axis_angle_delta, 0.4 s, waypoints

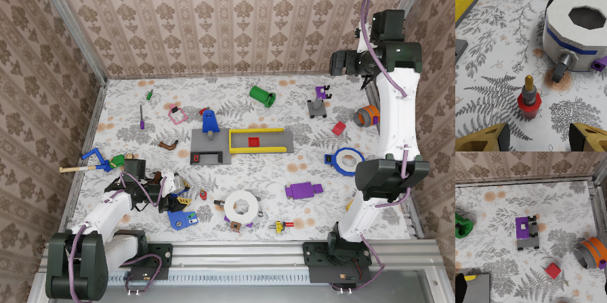R 451 -340 343, 66 -5 -75, -7 -100 1, 93. L 173 157 81, 16 -85 -50, -98 -20 3, 41. Camera -158 1 948, 49 3 -87, 0 -100 -3

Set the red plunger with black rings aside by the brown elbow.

right position: 0.0 0.0 0.0
left position: 0.7 -1.2 -0.4; rotation: 0.26 -0.95 -0.18 1.9; gripper: 4.0
